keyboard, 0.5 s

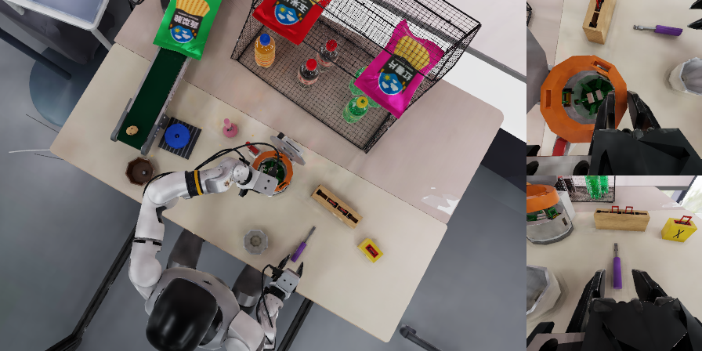R 94 1215 -138, 47 51 72, 83 0 -55, 37. L 8 1176 76, 52 83 -22, -40 0 -92, 16. Camera 1268, 0 100 9, 100 0 0

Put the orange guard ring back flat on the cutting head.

L> f2 x16
